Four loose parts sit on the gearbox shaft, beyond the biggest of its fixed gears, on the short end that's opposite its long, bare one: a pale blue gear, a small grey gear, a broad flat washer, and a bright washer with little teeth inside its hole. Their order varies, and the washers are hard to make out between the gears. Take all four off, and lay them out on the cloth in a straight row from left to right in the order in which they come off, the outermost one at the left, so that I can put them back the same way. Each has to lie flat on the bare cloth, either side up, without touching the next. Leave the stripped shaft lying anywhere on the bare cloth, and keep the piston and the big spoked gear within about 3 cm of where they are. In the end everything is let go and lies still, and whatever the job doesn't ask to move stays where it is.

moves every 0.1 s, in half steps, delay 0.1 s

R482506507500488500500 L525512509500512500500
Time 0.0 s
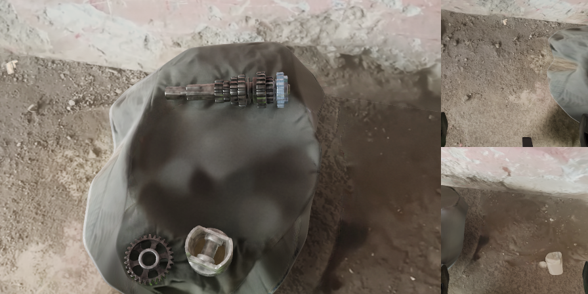C567 R591598312502587549600501494098 L413600317501589546600502494098

R467514514500476500500 L547522517500522500500
R453520519500466500500 L570532526500532500495
R445520523502460502500 L576530532502538500495
R451514523504464502500 L564524530502532500500
R451514523504462502493 L566526532502534500500
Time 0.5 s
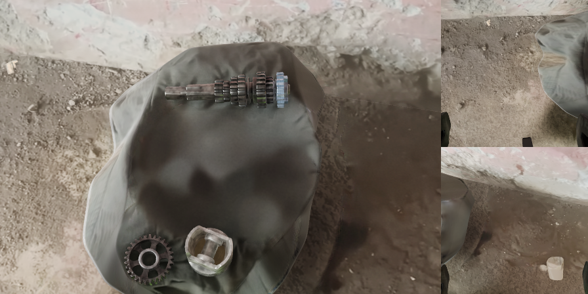C567 R584602314495587548600501510098 L425606320509590542597502476094

R447516525504460502493 L572530534502536500500
R449516523504464504500 L568528530502536500500
R449516523502464504500 L572530530504536498493
R447516523502462504500 L574530532504538498493
R449514521502464504500 L570526528504536498500
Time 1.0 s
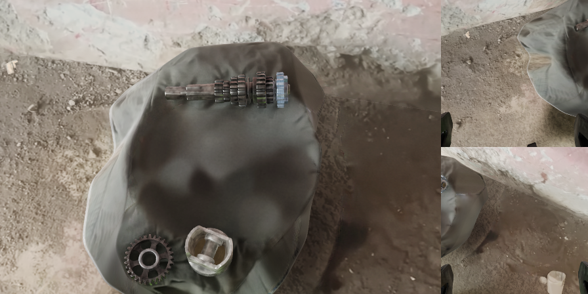C567 R577605317485587547595501530092 L437613325517591539590502456088

R447516521504462504495 L574528530502538498500
R445516519504460504495 L576532530502540496500
R449516517502464504500 L570530526502536496500
R447516519502462504500 L574534526502538496494
R445518519502460504500 L578534525502540496494
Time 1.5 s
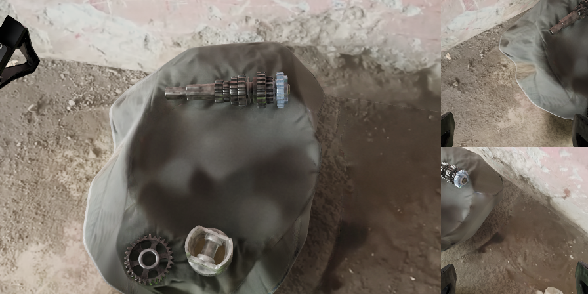C567 R569608321475587543587501549088 L450619330525591534578502438085

R447516517502464504500 L574530524502538496500
R445516517502462504495 L576534524500540496500
R445514517502460504495 L576532526502540496500
R449512515502464506500 L572524524504538496500
R447510517504462506500 L578522525506540494493
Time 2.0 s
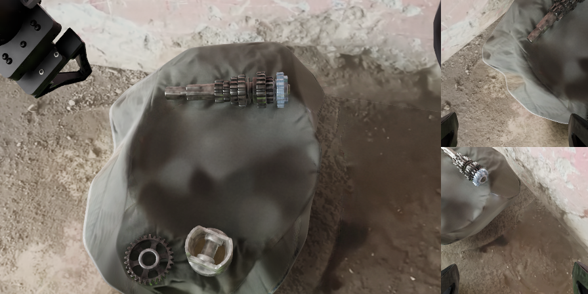C567 R560613324466587535575502566083 L462630333530592524563500422082

R443504517506460506500 L580520527506542494493
R445500515506462506500 L576516526506538494500
R443502517504462506494 L578524525504540494500
R443504517504460506494 L578528523504542494500
R447502515504464506500 L571522522504538494500
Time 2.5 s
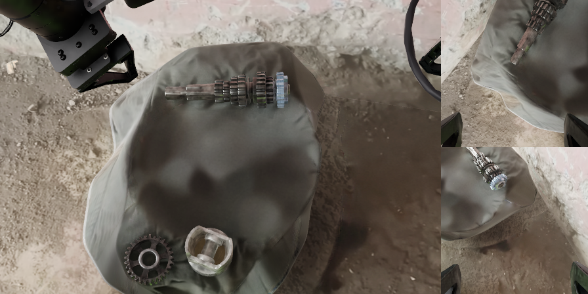C567 R553616327460587529561502579079 L473636337535592518546500411076

R447506511502462506500 L575530518502540494494
R445506511502460508500 L577532515502542492494
R448504509502464508500 L571528516502540492500
R446508505500462506495 L571538512500542492500
R446508503498462506495 L567538510500540494500
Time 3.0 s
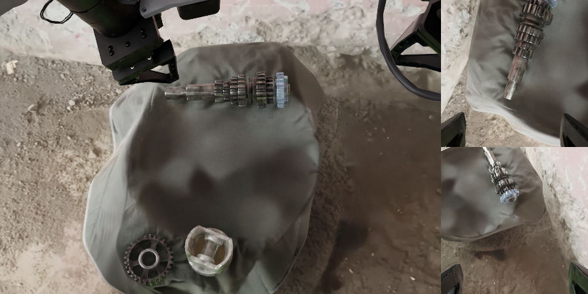C567 R544620332454586521542500591076 L486646342538592509524499403071

R446504503498464506500 L567538508500540494500
R462504496496474506500 L548524499500530494500
R467502492496476506500 L538520496498524494493
R471500490496478506500 L532514494498518494493
R468500494496480506500 L534518496498518494500
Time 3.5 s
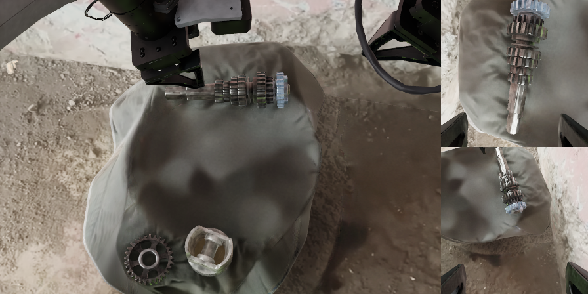C567 R538621335451586515527499596073 L494653344540592503508500400064

R469502492494482506500 L532522494496516494500
R473502490494484506500 L530520494496514494500
R475500489494486506500 L528512496498512494500
R477498489494486504500 L526508498498512494500
R475498489494486504500 L528508496498512494500
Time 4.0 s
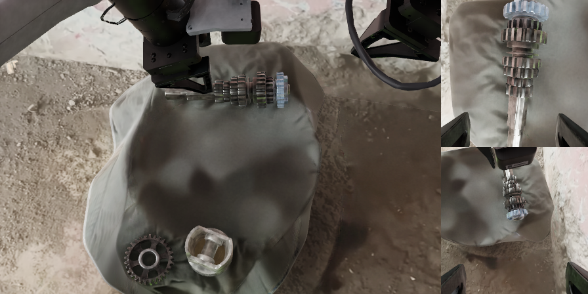C567 R536622336449585512520498598073 L497657344539592500503499400064

R477500489492486506500 L528510496498512494500
R481502487492488506500 L522510493498510494500
R483500485492492506500 L520506493498508494500
R485498485492494504500 L518500495498508494500
R485496485492494504500 L514500493496506494500
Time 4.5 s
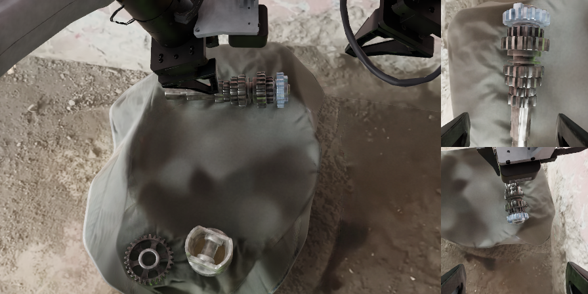C567 R534623336449585510516498599073 L498659344540592500500500400064

R485496485492494504500 L514502491496506494500
R487496487492496504500 L514500491494506494500
R489498487494496504500 L512500493496506496500
R493498490496498504500 L508500494
R496500494 L504500492
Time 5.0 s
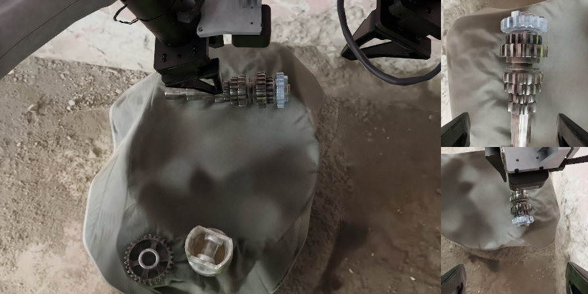C567 R533622335447585507514501599073 L500659344542591498497499400064

L500500494
hold
hold
hold
hold
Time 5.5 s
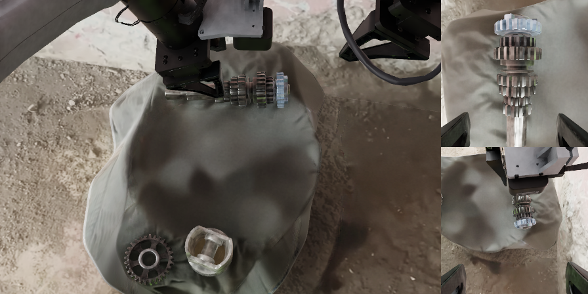C567 R532622335447584507514501599073 L500659343542591497496498400064

hold
hold
hold
R500496502
R502496502
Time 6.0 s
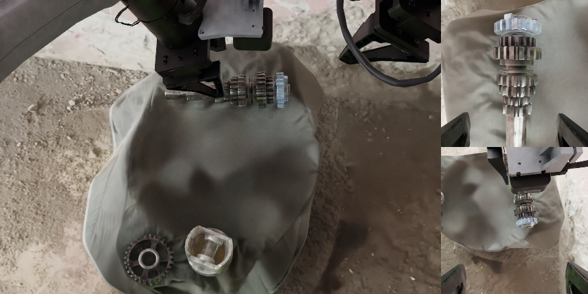C567 R532623334447584506514502599073 L500659343542591497496498400064

R500496502 L512524497
R502496502 L522542495
R500496502 L530558492
R500496502 L522554493
R500496502 L516552497
R500496502 L512542503
L510542503
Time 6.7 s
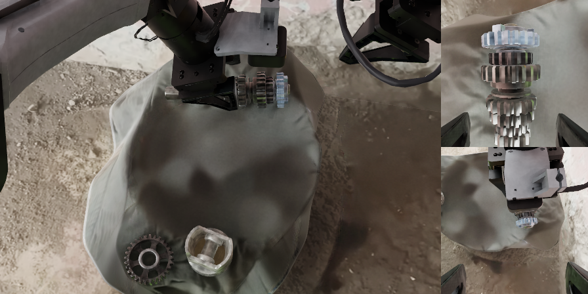C567 R532623334447584506514502599073 L505666342543590496494499400064

L510542499
L508540498
L506536498
L506534500
L504534500
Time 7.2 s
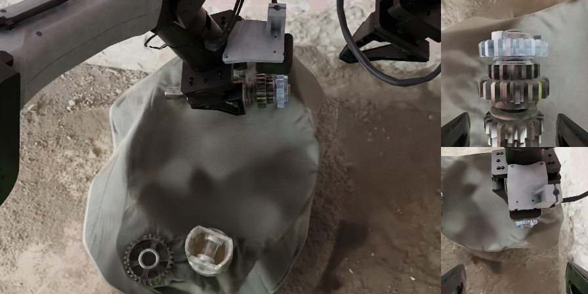C567 R532623334447584506514502599073 L508670342543590497494499400064

L502536498
L500530498
L498524498
L496520498
L496518498
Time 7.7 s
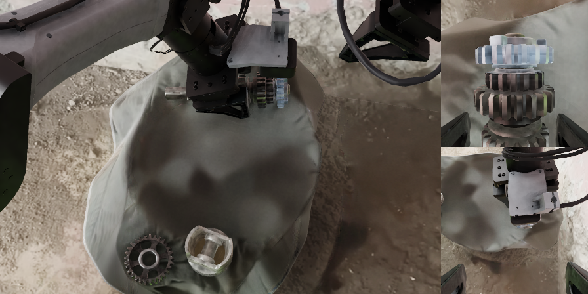C567 R532622335447584506514502599073 L508672342543590497495499400064

L496518498
L494520496
L494518496
L496514498
L498506502
L498504500
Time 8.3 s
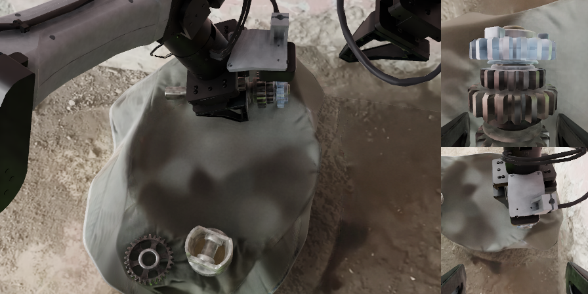C567 R532622335447584506514502599073 L508674342542591497496498400064

L498504500
L498504500
L498504498
L498504498
L498504498
L498504498
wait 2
L498504498498502500460
L498504498498502500460
L500502496498502500460
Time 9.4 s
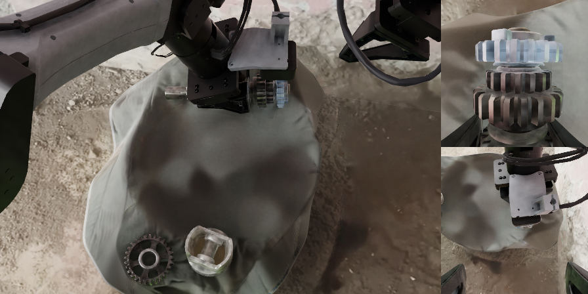C567 R532622335447584506514502599073 L508674343542591498496500400039

L498502496498500500462
L498502496498500500462
L498502496496500500462
L498504494
L498502496
L498502496
L498502496
L500480496
L500458496
L500430496498502496490
L500404496498502492490
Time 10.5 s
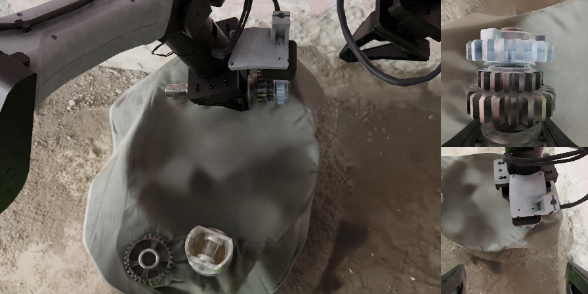C567 R532622335447584506514502599073 L508673342541591496496497400039

L500382500500504474490
L507360510505504454490
L517362523513504451490
L522364525519504457490
L532364528524506463490
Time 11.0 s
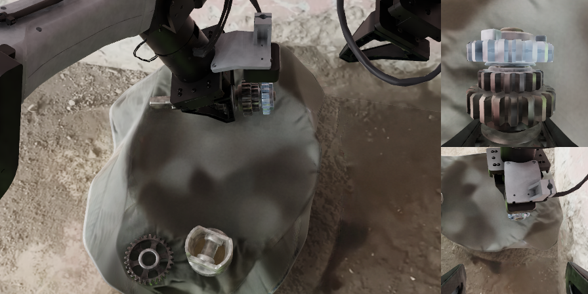C567 R532622335447584506514502599073 L502673338543589486498485401039

L540366526526506464490
L542366526526506464490
L542366526526506464490
L540368526526506464490
L535378524524506469490
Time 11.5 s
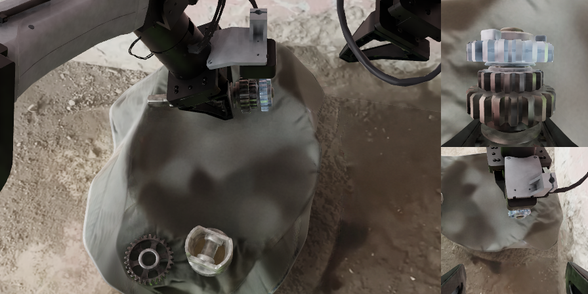C567 R532622335447584506514502599073 L504669339547588488496488401039

L529398518519504475490
L519428515513502483490
L511456513509500489490
L505478512506500496490
L500494508
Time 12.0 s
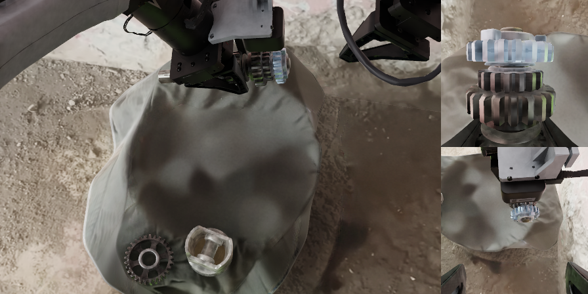C567 R532622335447584506514502599073 L508657340556582493493496400039

L500498506
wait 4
L498504500
L498504500
L498504500
L498504500
L498504500
L498504500
L496496500499500484490
L492488498496502468490
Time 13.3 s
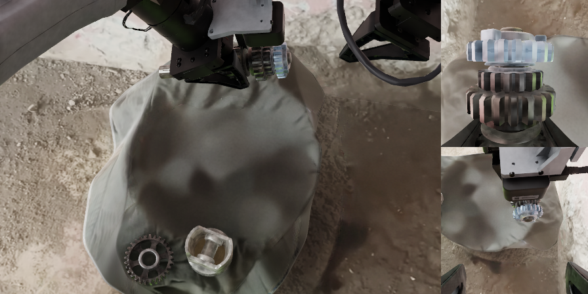C567 R532622335447584506514502599073 L508656341557582494493497400039

R484502505 L488480497495504452490
R468506508 L488470493495506444490
R447512515 L498458494498508436490
R431522522 L510450491500512430490
R426536530 L515448487500514426490
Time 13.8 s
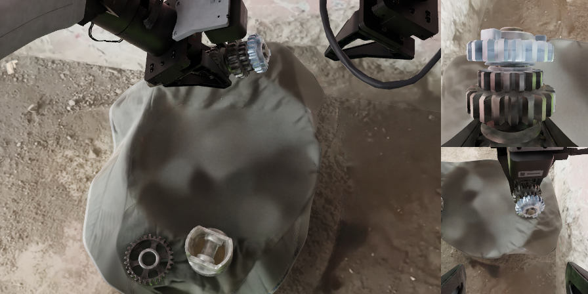C567 R525621335446584507512499599073 L502656342575566493495495400039

R424548533494504498500 L513448485498514426490
R450542527494506498500 L513454483499512442490
R458540527496506498495 L509452485499512444490
R461538524496508498495 L509450485499514446490
R459540524498506498500 L505452482499514448490
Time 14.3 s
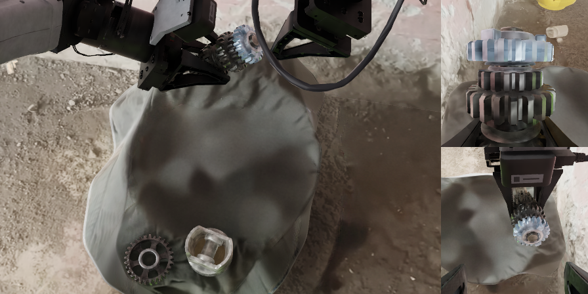C567 R514626338447584506512500599069 L503654342591541491492496400039

R467538520 L501460482498512458490
R473540518 L501468482498512470490
R481538517 L503474482499512478490
R481538517 L503478482499510482490
R481542513 L501484482497510486490
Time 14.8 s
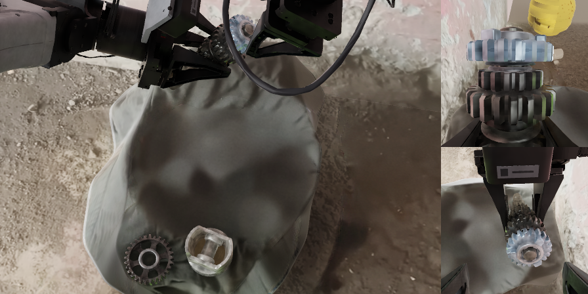C567 R509628340447584507513499599069 L503650343595530490490498401039

R483548509494502498500 L499488482497508488490
R485548509494502498500 L499492482497508490490
R484548507492502498500 L497494486498506492490
R486548507492502496500 L500494494
R490546505492502496500 L500494500
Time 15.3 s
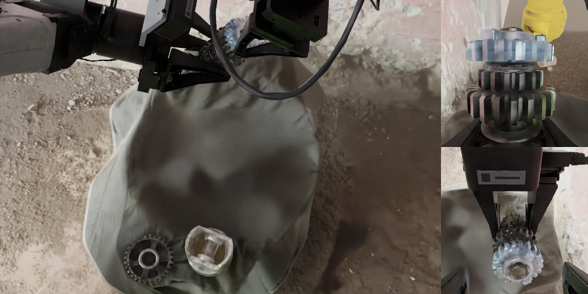C567 R507631341446584508513499599069 L503649340596524486487496401039

R494540504494502496500
R496536504494502498500
R498534502494502498500
R498534502494502496500
R498532500494502496500
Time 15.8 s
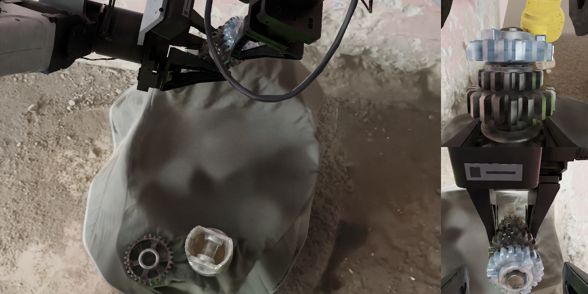C567 R506633341446584508513499599069 L503648340596523485486497401039

R498528502494502498500
R498522500
R500512500
hold
hold
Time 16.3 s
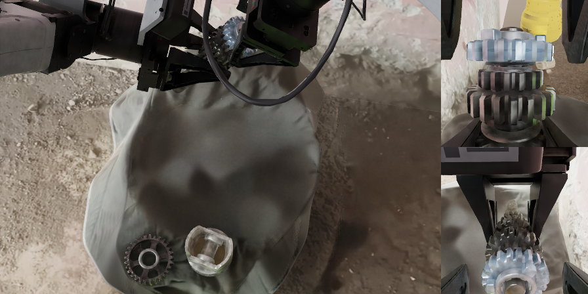C567 R506636341447585506514502599069 L503648340596523485486497401039

hold
R500498500500500500468
R500498500500500500468
R500498500500500500483
R500498500500500500492
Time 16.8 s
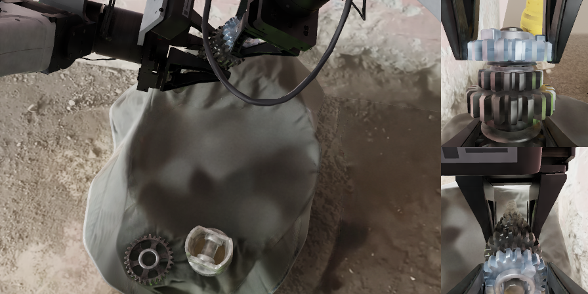C567 R506636341447585506514502599045 L503648340596523485486497401039

R500498500500500500492
R500498498500500500492
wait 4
R504494498
R508488498
R514482497
R520474495
R526464494
R530456494
R528458494
R524464495
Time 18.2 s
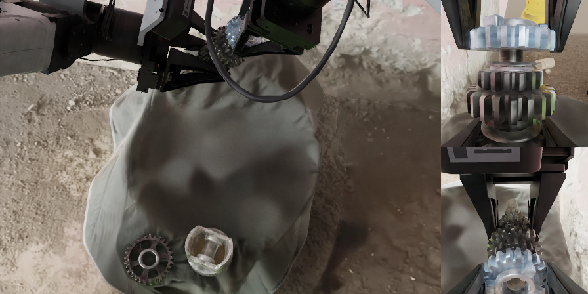C567 R507635341447585505514503599045 L503648340596523485486496401039

R520470495
R518472495
R518472495
R518474495
R514478495
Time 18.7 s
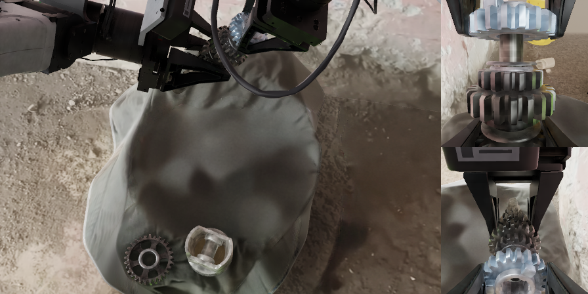C567 R508633341447585505514502599045 L503648340596524485486496401039

R508486498
R494492504
R488496509506498502490
R488498509506498502490
R491498511
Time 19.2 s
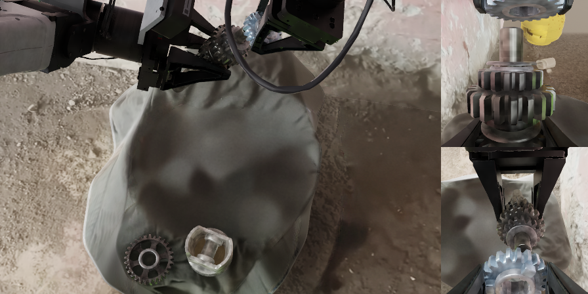C567 R511631339448585504515504599045 L503648341596523486486497401039

R490498509
R492500506
R494502502
R496504500
R496504498
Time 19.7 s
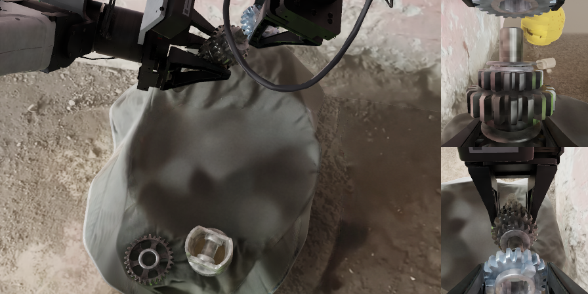C567 R510630341447585507514501599045 L503648341596523486486497401039

R498504498
R500504498
R502504500
R502504500
R502504500
R502504500
R502504500
R502504500
hold
R503502478
R503498456498500496490
R494506430499498488490
